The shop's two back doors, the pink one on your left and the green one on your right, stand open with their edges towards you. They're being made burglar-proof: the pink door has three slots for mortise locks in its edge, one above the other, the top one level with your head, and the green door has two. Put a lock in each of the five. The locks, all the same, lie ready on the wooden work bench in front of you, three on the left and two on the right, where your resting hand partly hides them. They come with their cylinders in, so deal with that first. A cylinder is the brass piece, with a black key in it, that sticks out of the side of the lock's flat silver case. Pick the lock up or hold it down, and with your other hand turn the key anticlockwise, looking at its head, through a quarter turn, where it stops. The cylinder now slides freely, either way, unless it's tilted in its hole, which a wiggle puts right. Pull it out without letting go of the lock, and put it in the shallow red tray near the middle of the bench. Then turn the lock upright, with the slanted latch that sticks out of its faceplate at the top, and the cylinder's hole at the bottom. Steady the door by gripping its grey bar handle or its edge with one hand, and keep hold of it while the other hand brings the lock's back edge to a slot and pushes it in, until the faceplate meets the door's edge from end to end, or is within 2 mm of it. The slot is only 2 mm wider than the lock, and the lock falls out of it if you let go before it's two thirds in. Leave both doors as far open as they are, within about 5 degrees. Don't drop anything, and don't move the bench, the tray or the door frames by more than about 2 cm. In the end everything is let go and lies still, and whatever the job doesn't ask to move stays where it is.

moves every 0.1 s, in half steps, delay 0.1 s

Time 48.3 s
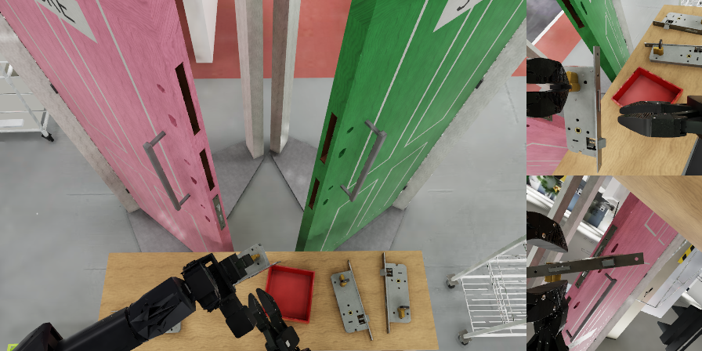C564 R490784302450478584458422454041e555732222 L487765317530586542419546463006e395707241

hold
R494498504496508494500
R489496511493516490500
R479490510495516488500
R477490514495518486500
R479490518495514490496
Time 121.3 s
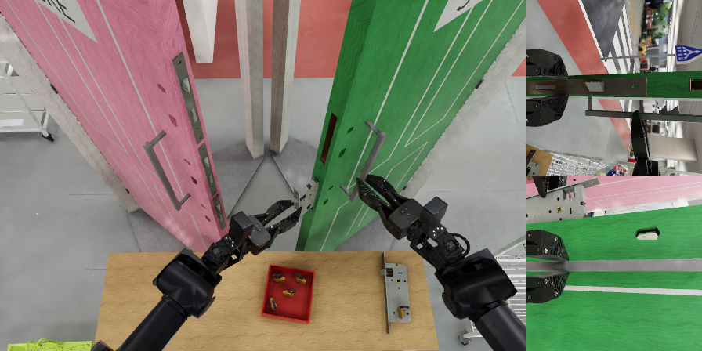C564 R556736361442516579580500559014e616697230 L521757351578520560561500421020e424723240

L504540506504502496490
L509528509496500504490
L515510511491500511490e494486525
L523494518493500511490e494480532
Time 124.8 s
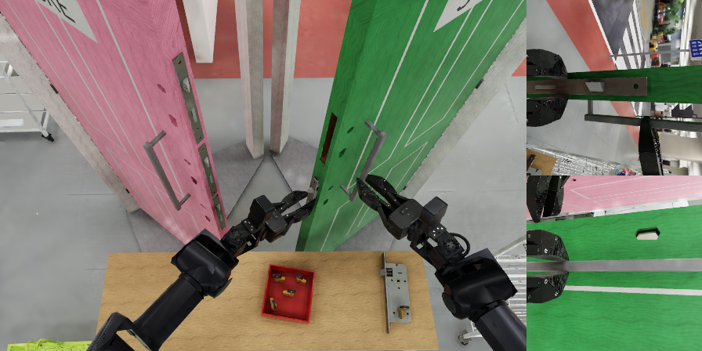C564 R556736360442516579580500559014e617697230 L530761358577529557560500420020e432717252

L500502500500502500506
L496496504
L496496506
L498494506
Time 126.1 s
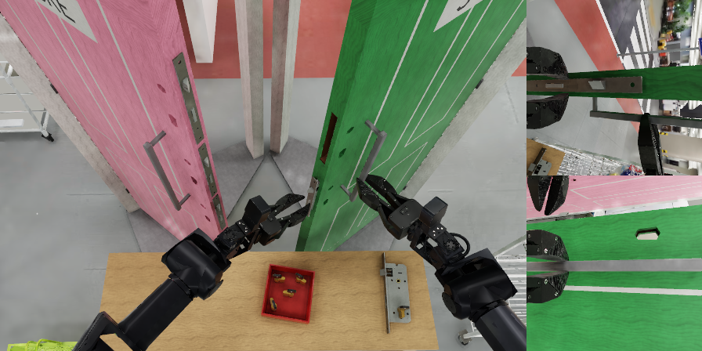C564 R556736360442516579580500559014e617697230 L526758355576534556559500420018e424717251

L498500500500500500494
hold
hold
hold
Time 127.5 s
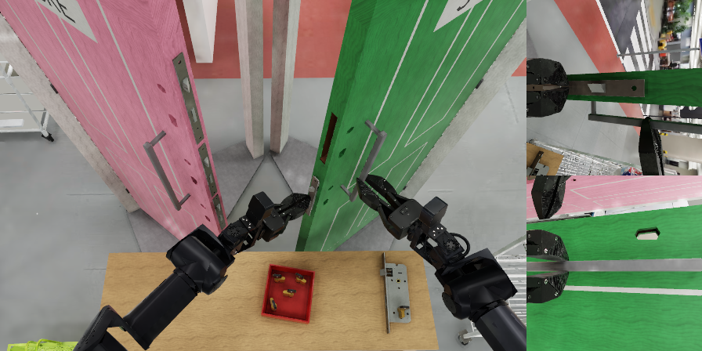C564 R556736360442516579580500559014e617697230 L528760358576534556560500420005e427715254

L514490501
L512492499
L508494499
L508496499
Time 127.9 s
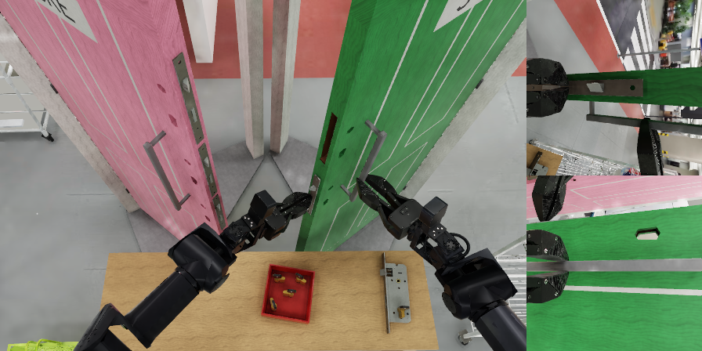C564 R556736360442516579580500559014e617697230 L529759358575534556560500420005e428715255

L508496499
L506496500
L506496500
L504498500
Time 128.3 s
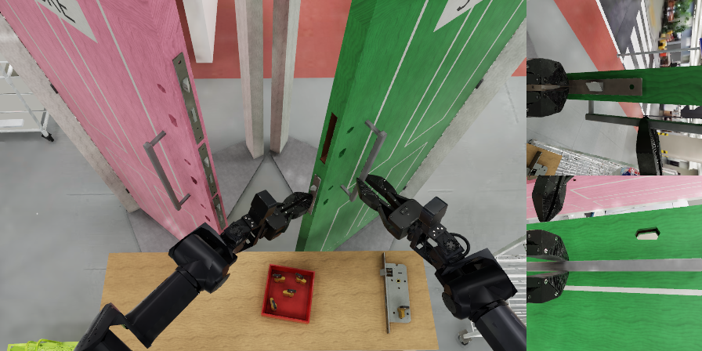C564 R556736360442516579580500559014e616697230 L529759358576534556560500420005e428715255

hold
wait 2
R500500500500498500529
R500500500500498500529
R500500502500500500525
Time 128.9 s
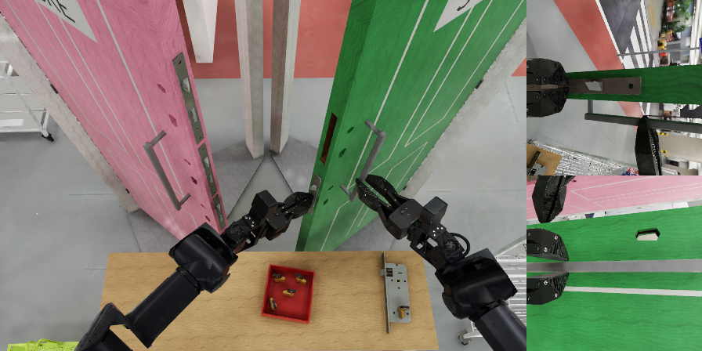C564 R555736360440516579580500561024e616697230 L530759358576534556560500420005e428715255

R510500505500504498511
R508500503
R506500504
R506500504
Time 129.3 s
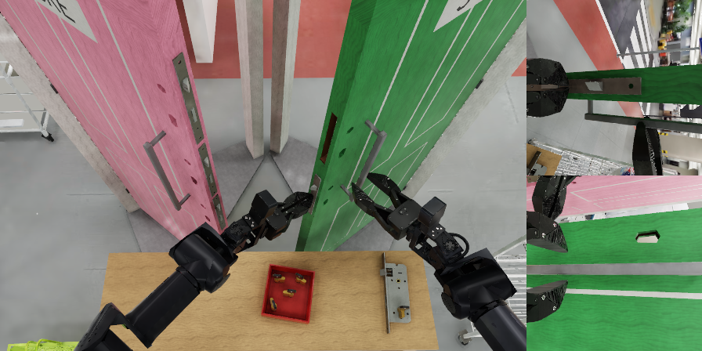C564 R555736360441517579580500560042e617697230 L530759358576534556560500420005e428715255

R504500502
R517496481 L481490485500500500515
R531492462 L462482471500500500515
R547504434498496496500 L434492445494498494533
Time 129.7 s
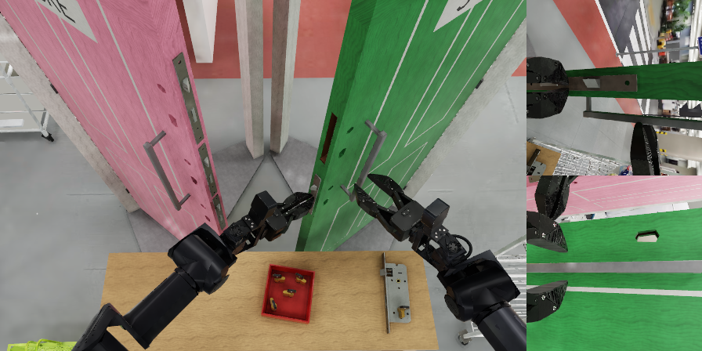C564 R558735358441517579580500560042e618694228 L529757356576533556559500419011e425715253

R556516414495490492500 L422502423489498487526
R558550410489480481500 L431536405478498474519
R550574412484472473500 L446558396471498462509
R550588418482470469500 L458580389465498458500
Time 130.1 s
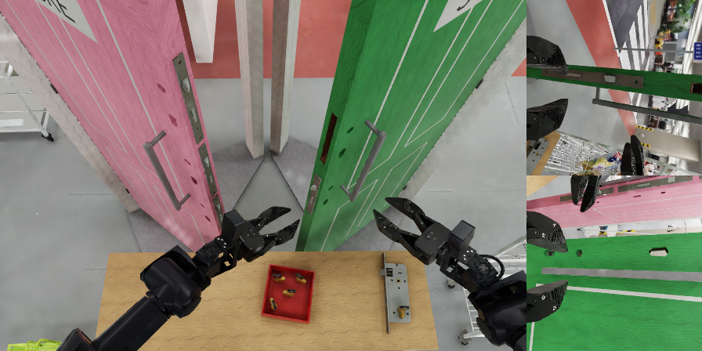C564 R568740342435526571573495569042e625683222 L517757341581526553558483420040e412718240

R550594420482470469500 L460586393463498459500
R551594424482470469500 L460584399465496460500e510532411
R551592426484470469500 L461582403465496462500e518528416
R551590428484468469500 L470564420472496468500
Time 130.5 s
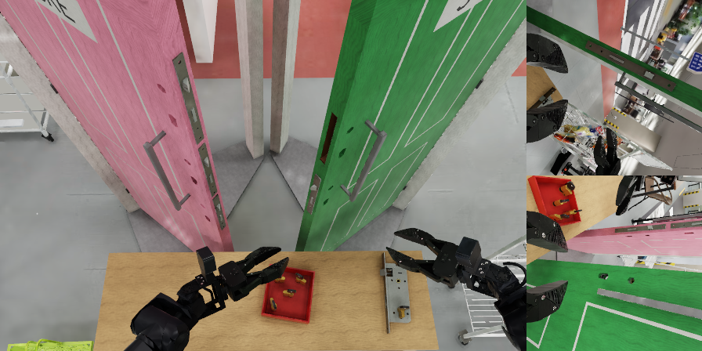C564 R577759325429549550553491584042e626680222 L511771320587512548547448429042e411724224

R547590426484468469500 L476552442478498478500
R547588430484470469500 L486526471489498489500
R547588428484470471500 L491512493
R543588431484470471500 L494500502
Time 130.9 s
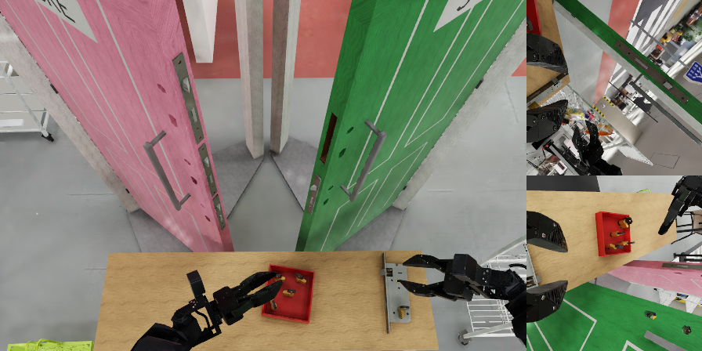C564 R587778309434570526529492595042e625683223 L508779309588506548539433437042e413727216

R543588431484470471500 L496500502
R532586448488476479500 L496500502
R523588462491484485500
R511576481495492492500
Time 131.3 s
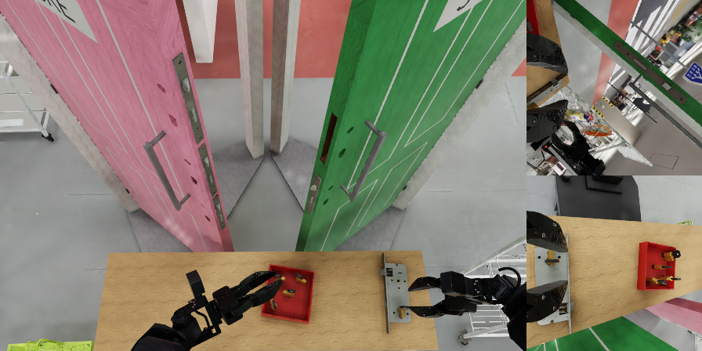C564 R595796296445583506509499600042e621690227 L507779310587506548540433437042e413727216

R504560496
R504532502
R504512500e490516499
Re496508494
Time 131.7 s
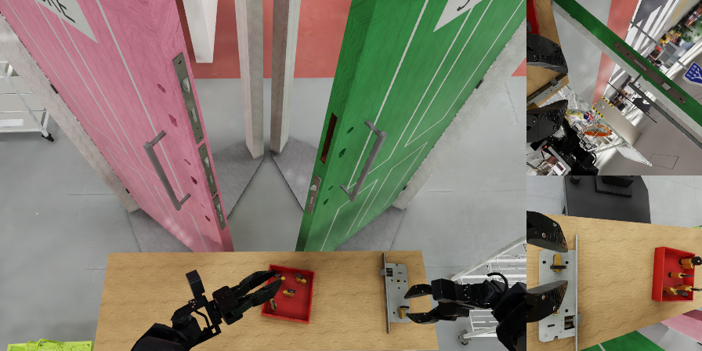C564 R596806294446584504506500600042e616698230 L507779310587506548540434437042e413727216

hold
hold
hold
hold
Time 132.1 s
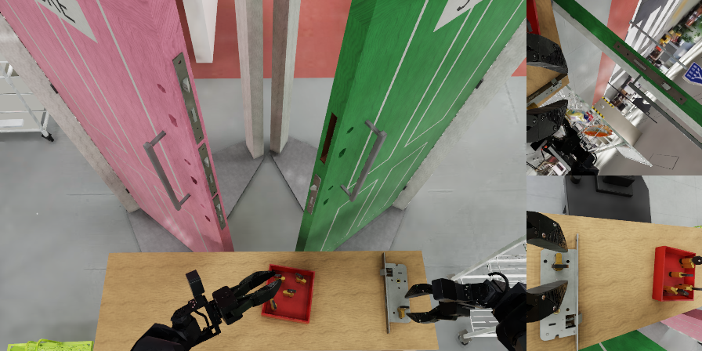C564 R596806294446584504506499600042e614699230 L507779310587506548540434437042e413727216

hold
R498518500500500500493
R498536500500502500493
R500542502498502500487
R504542502500500498490
R504524504500500498466
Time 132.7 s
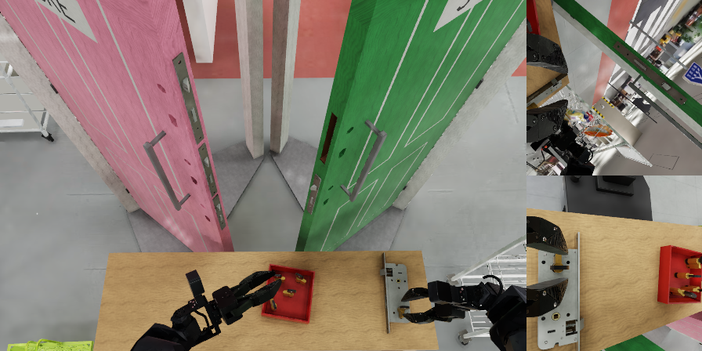C564 R595813294446584503506500600033e610704234 L507779310587506548540433437042e413727216

R504508502500502500469
R504498504500502500479
R500500502500500500495
R498498502500500500495
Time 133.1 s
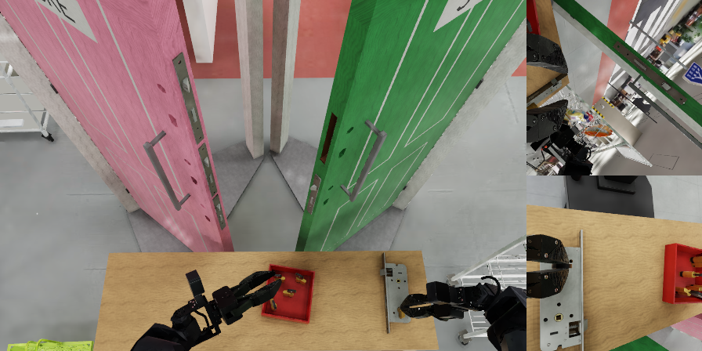C564 R596815294446584504507500600006e607706237 L507779310587506548540434437042e413727216

R500498502500500500495
R498476500
R498454500502500500495
R484422501516496499495
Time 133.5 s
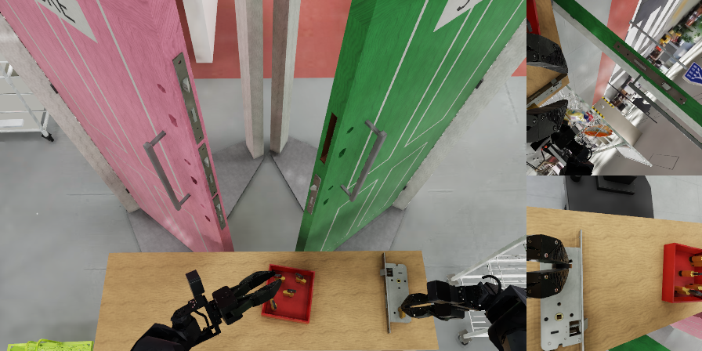C564 R596813294447585504508501600006e610702233 L507779310587506548540434437042e413727216

R468400500528494498495
R446394496540482499495
R426398499550474502495
R412422500553468510495
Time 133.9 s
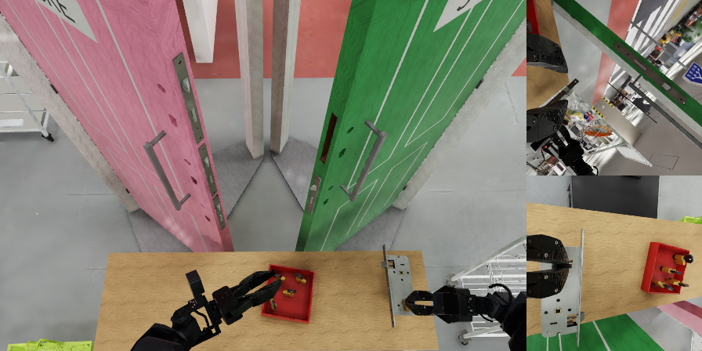C564 R592795296449583521502477597006e624685221 L507779310587506548540434437042e413727216

R416442504551466514495
R413462516552468520495
R412472531552468522495
R403482543548468525495 L515502507
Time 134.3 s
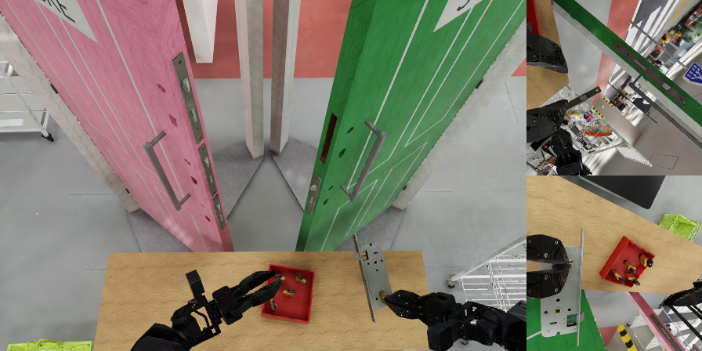C564 R574786296434567534483442580006e625683220 L507779310587506548540434437042e414727216

R398484558546468527495 L529502516
R399486570536474523495 L550502526
R403488571526478520495 L560502532
R420488560517484513495 L554500528
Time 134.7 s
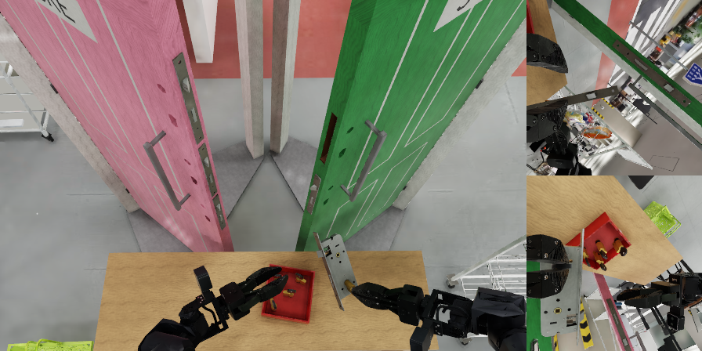C564 R554786303417547531477421557006e613702228 L513780313587507549540433437042e418728219

R433484549509490507495 L544500523
R468484532506496504495 L523502512
R485486517 L512500503
R497488508
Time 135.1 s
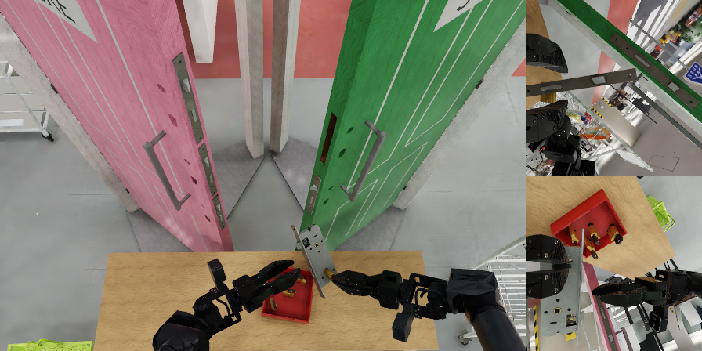C564 R544786309414543527476418552006e605707238 L520780317587506549540433437042e424729223

R495486508
R495484510
R495486510
R497488508
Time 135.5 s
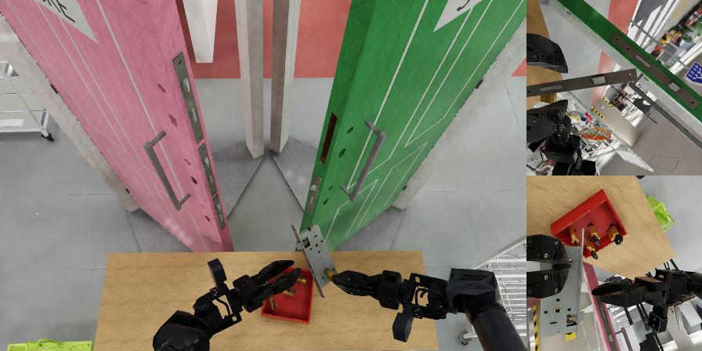C564 R543786309414542528476418551006e605707238 L520780317587506548540433437042e424729224

R498490506
R498494504
R500496504
hold
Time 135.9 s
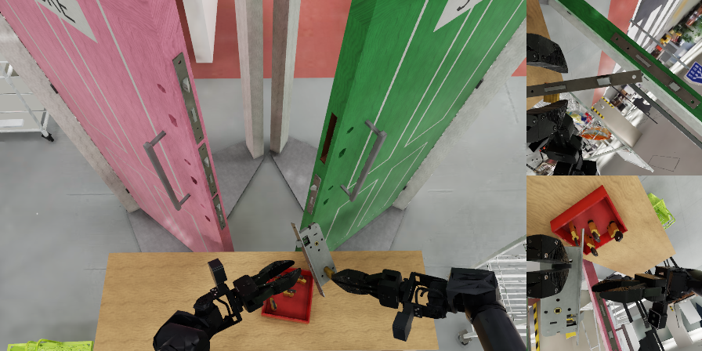C564 R543785310413541528477417551006e605706239 L520780317587506548540433437042e424729224

hold
hold
hold
L506500504492492501500
L515502509484482501500
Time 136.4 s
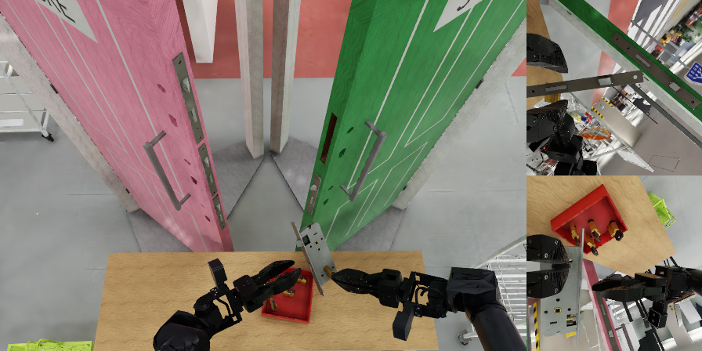C564 R543785310413541528477417551006e605706239 L520780318587507549541433438042e425729223

L527498508482482497500
L533500512482484497500
L533500518490492499490
L532498520498498498490
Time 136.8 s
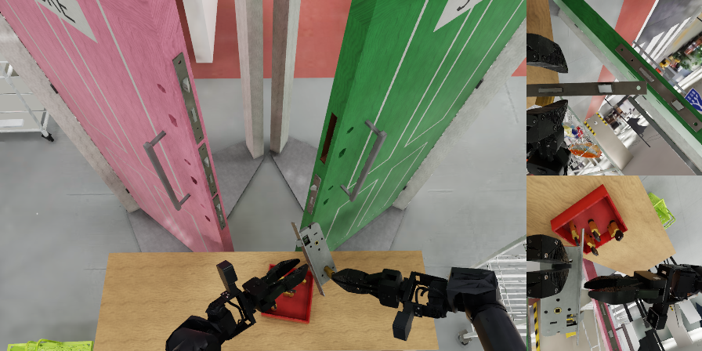C564 R543785310413541528477417551006e605706239 L526781320580514558548427451041e427730221

L517500515500500500460
L506498506500500500464
L500500500500500500475
L500500500500500500481
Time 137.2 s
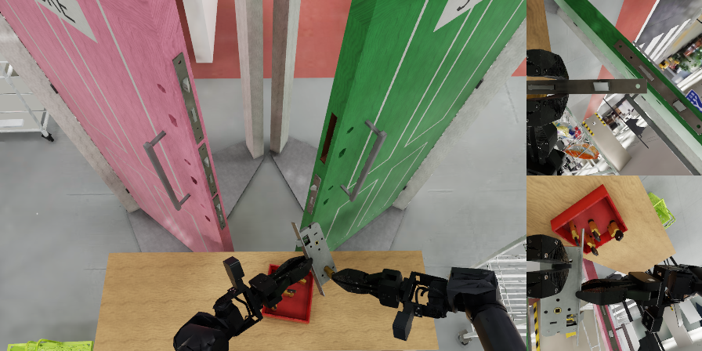C564 R543785310413541528477417551006e605706239 L529781322580514558548426452020e431730223

L500500500500500500481
L500500500500500500481
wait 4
R500500502497490488495
R498498504496480476495
R498496506498470468495
R499496508500464466495
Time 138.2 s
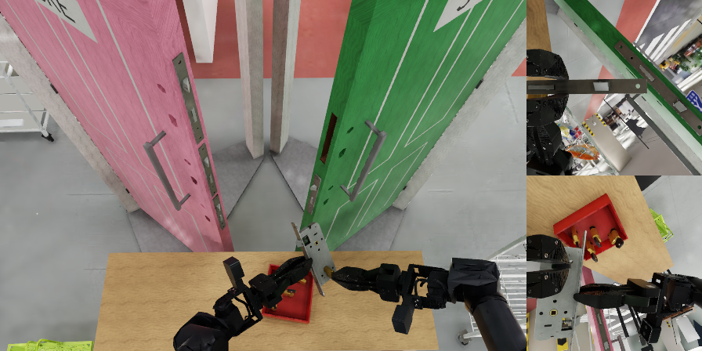C564 R543785310416551519463421550006e605704243 L529781322580514558548426452020e431731223

R501496508503456462495
R501496510505450458495
R503500508519448459494
R504502506531448462495
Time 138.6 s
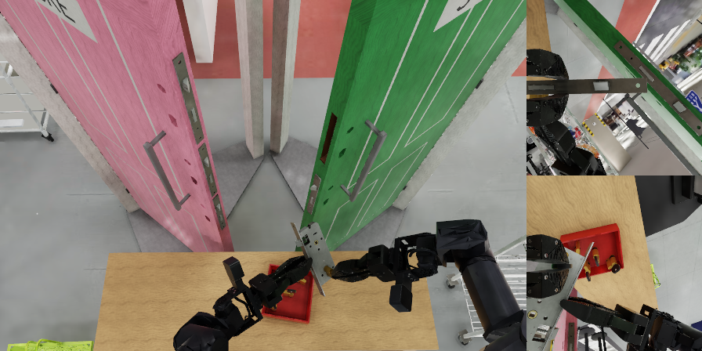C564 R543784311431572496430435530006e601698254 L528781323580514558548426452020e431731223

R504502502535446463495
R504502502537446463495
R502502504538446465495
R502502504536444465495e509474511
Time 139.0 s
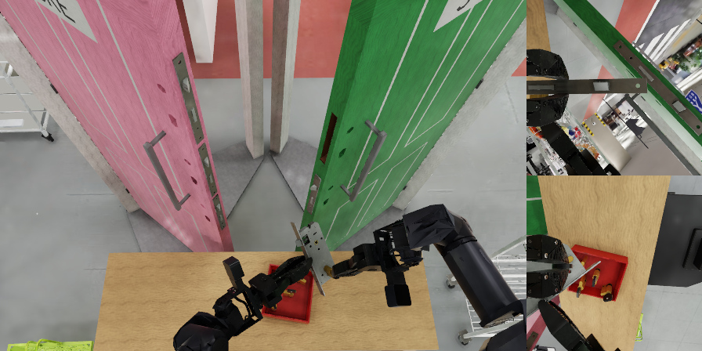C564 R544784311454589494413453485006e602694257 L529781323580514558548426452020e431730223

R500500504536446465495e507474514
R500500506536448465495
R498502504528460474495
R498502504521470480495
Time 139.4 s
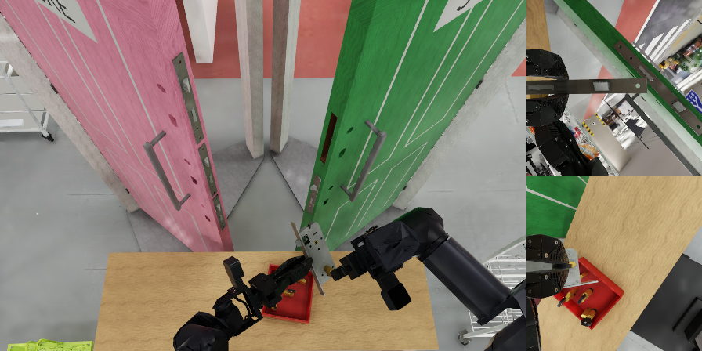C564 R545784311477597503418482446006e603691259 L528781323580514558548426452020e431730223

R502494500511486491495
R506488496
R509482491e520476497
R511478491500502500495e522472496
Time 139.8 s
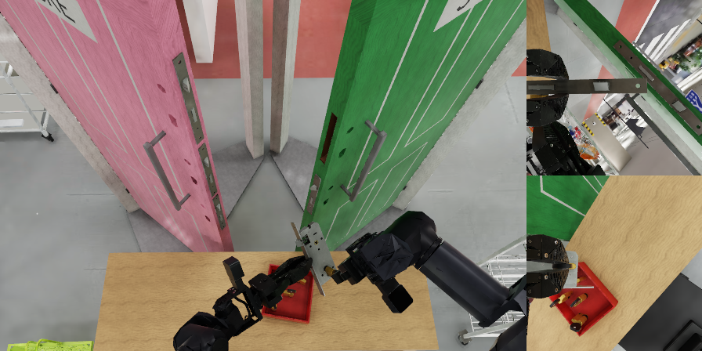C564 R546783310482598506422490438006e605689258 L529781322580514558548426452020e431731223

R515476489
R531482488 L496496506
R521492490 L496494506
R512500501 L496496506
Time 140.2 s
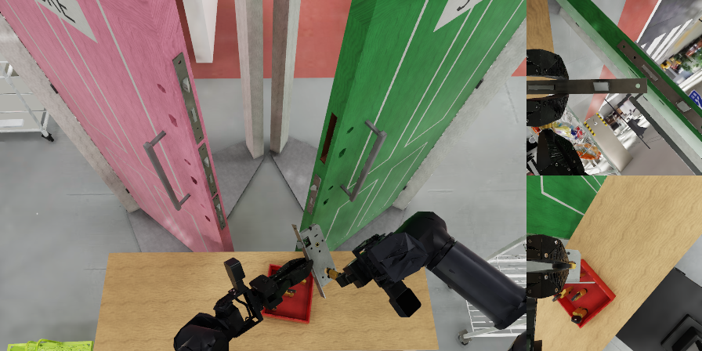C564 R548777307481598506422488438006e608685257 L529782321580515558548426452020e431731222

R508506503 L498496504
R508506505 L498496504
R510506505
R510506505
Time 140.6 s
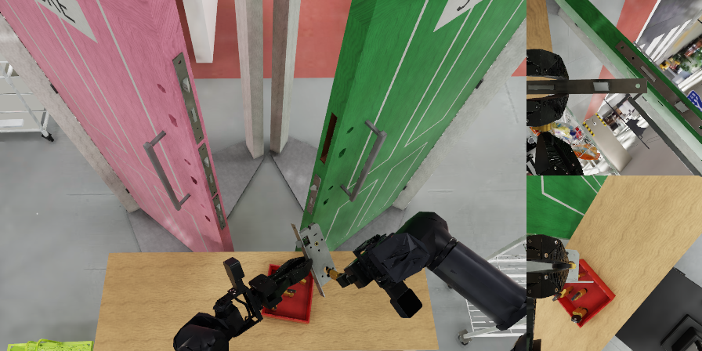C564 R548777307481598506422489438006e609685257 L529782322580514558548426452020e431731222

R508506503
R504506502
R504504500
R502502498
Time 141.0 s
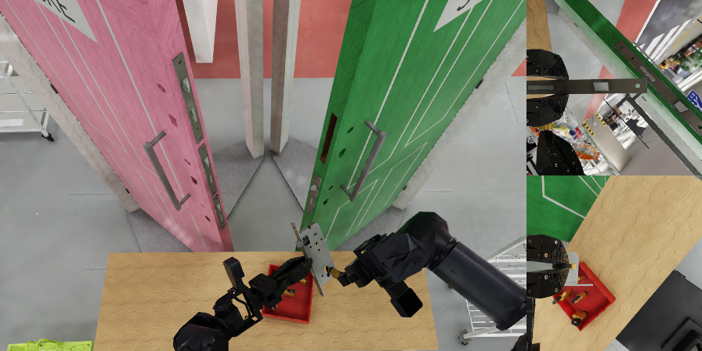C564 R549777308482598507422490438006e609685257 L529781322580514558548426452020e431731223

hold
hold
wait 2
L479498486
L460498473
